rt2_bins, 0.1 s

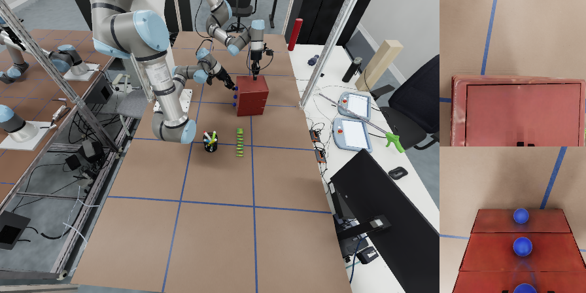R 453 -56 197, 63 10 -77, -15 99 0, 44. L 596 -14 239, 6 -42 -90, 14 -89 43, 8. Camera 431 -1133 1009, -4 58 -82, 100 6 0

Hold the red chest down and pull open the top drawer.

0 129 128 127 128 128 128 128 128 128 128 128 128 128 233
